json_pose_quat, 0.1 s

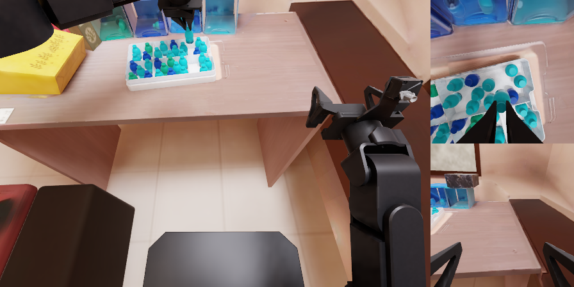R 494 -224 123, 100 -2 -4, -2 -100 2, 99. L 772 101 103, 34 -4 -94, -8 -100 1, 11. Base. Camera 221 23 400, 50 1 -87, 0 -100 -1
{"right": {"position": [0.494, -0.224, 0.123], "rotation": [0.012, 0.721, -0.001, 0.693], "gripper": 0.099}, "left": {"position": [0.772, 0.101, 0.103], "rotation": [0.012, 0.984, -0.040, 0.172], "gripper": 0.011}, "base": [0.000, 0.000, 0.000]}

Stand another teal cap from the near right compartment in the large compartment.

{"right": {"position": [0.494, -0.225, 0.123], "rotation": [0.012, 0.721, 0.000, 0.693]}, "left": {"position": [0.775, 0.099, 0.097], "rotation": [0.012, 0.984, -0.040, 0.171], "gripper": 0.006}}
